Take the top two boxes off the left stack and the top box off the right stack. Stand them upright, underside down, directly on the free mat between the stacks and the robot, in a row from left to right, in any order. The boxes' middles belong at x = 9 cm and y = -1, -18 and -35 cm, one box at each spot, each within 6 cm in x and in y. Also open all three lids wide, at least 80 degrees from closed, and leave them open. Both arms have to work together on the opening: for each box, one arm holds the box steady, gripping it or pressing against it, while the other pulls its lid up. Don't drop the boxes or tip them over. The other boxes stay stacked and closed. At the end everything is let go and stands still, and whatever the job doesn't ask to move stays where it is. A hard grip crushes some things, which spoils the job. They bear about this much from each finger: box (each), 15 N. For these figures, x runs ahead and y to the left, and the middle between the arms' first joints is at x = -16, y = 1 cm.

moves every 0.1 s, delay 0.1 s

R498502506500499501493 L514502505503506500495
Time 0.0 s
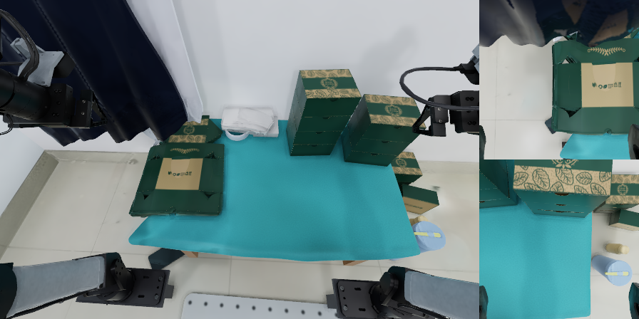C556 R597581321504590543600499492098 L417578332503589546600499494098

R496503513500498503493 L529504510506513501495
R497503513501498503500 L528503508506512501500
R495501517502497504492 L531501505508514501495
R492499518503497504492 L534500507510516501495
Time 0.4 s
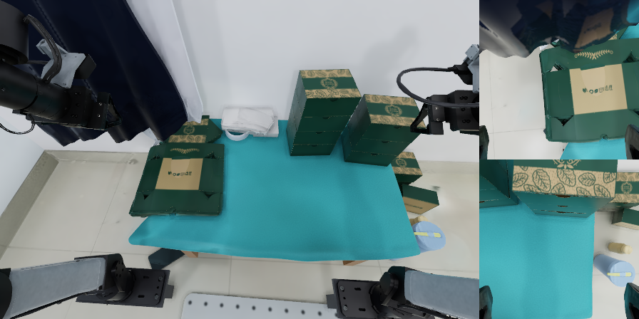C556 R598583323502591541600501492090 L425581335508587549599500484093

R493499516503497504500 L529500505508513501500
R492498518503497504492 L531501505507514500494
R491496520504496504492 L535501508508516500494
R492495518504497504500 L530500506507514500500
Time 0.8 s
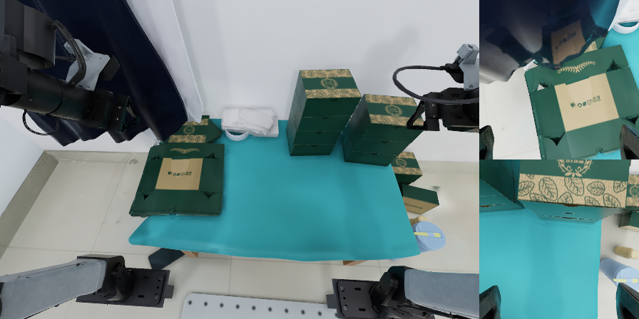C556 R597586327498591541600504495078 L435582339515583554595503469085

R492493520505497504493 L532501505507516500494
R491491522506496504493 L537501507509518500494
R492490520506497503500 L532501504508516500500
R491491520505497504492 L533502504507516500495
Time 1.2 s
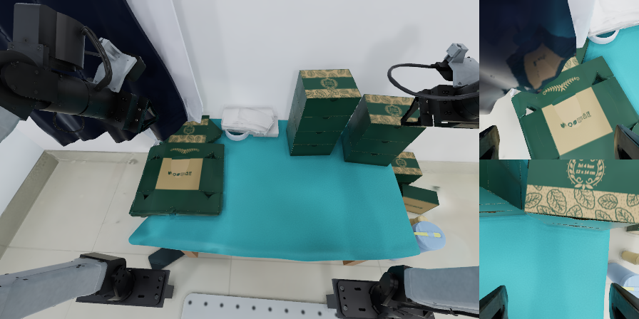C556 R595588332494591541600508497070 L445583342524578557589507455079

R491490522506497504492 L537501506509518500495
R492489520506497504500 L532500504507516500500
R491491520505497504493 L533504504506517501494
R491490522506496504493 L538505509508518501494
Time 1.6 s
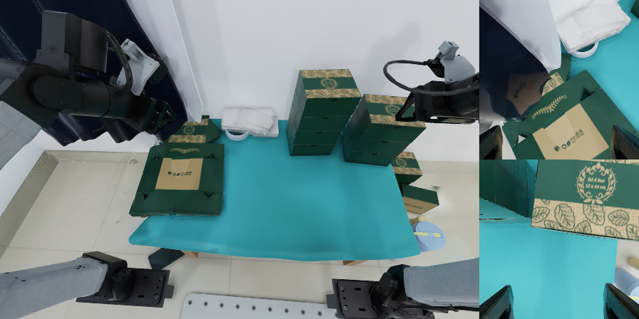C556 R594589336490591541599512499061 L455584345532573560581512442073

R491490520506496504500 L533506507506516501500
R491491521505496504492 L534509505505517501495
R490490523506496504492 L538507508507519501495
R491489521506496503500 L534506505505517500500
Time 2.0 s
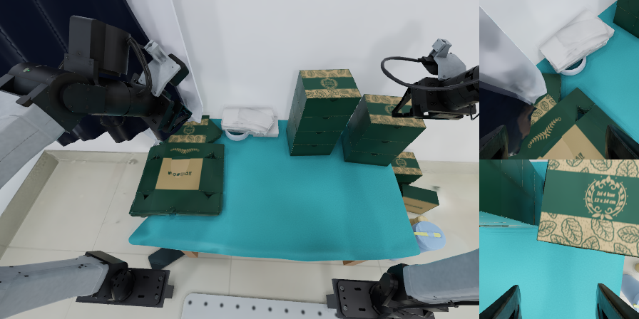C556 R593591340486590541599515501052 L464585348540569560572517433067

R491491520505496504493 L535509505505518501494
R491490522506496505493 L539507507507519501494
R491490520506497504500 L534506505506517501500
R490491521505496504492 L535508504505518501495
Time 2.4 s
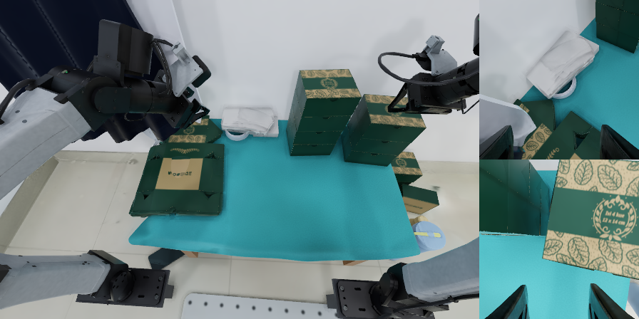C556 R592592345482589542598518503043 L475586352549564559560523424060

R489490523505496504492 L539505506508519501495
R491490521505496504500 L535503504507517500500
R491492521505496504492 L537502505507518501494
R490491522506496505492 L540498508509520500494
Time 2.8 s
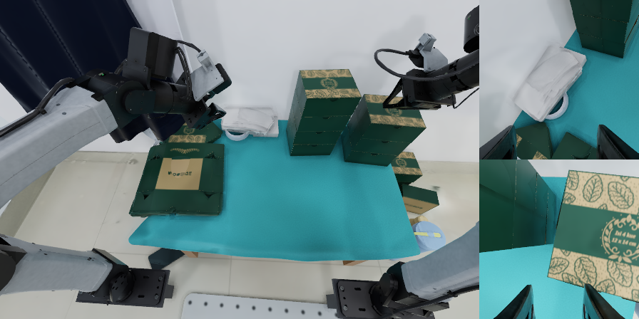C556 R591593350478588542597522506035 L486590355557563553547528416055

R491490520506496504500 L535495507509518499500
R490491521505496504493 L538493507510519499495
R489491523506496504493 L542489508511520498495
R490491520505496504500 L537488507510518498500
